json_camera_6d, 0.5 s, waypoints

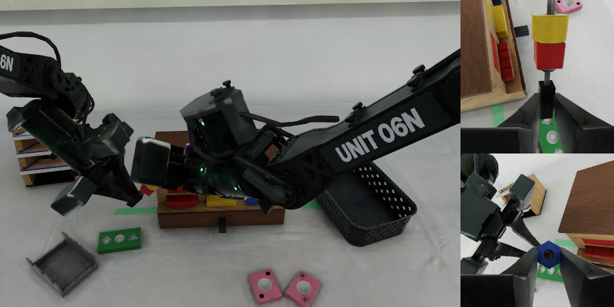R -95 26 571, -65 0 76, 74 20 64, 20. L -169 68 626, 63 67 39, -17 62 -77, 12. Camera 561, 0 -78 -62
{"right": {"position": [-0.095, 0.026, 0.571], "rotation": [0.151, -0.980, 0.128, 0.743, 0.198, 0.640], "gripper": 0.020}, "left": {"position": [-0.169, 0.068, 0.626], "rotation": [0.753, -0.419, -0.508, -0.175, 0.616, -0.768], "gripper": 0.012}}

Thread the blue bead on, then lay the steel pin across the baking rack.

{"right": {"position": [-0.104, 0.033, 0.578], "rotation": [0.163, -0.978, 0.129, 0.739, 0.207, 0.641], "gripper": 0.017}, "left": {"position": [-0.169, 0.069, 0.626], "rotation": [0.753, -0.419, -0.508, -0.175, 0.616, -0.768], "gripper": 0.000}}
